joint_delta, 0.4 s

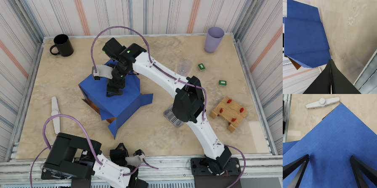R joints 49 134 132 -67 -20 -40, 317 131 159, -2 50 -87, 100 3 0, 90. L joints -106 107 45 -56 -59 -39, 91 85 46, 89 2 -45, -45 -11 -89, 0. Camera -169 -2 936, 50 0 -87, -2 -100 -1

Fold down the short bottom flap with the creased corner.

R499505483500505497501 L543496473555437590500
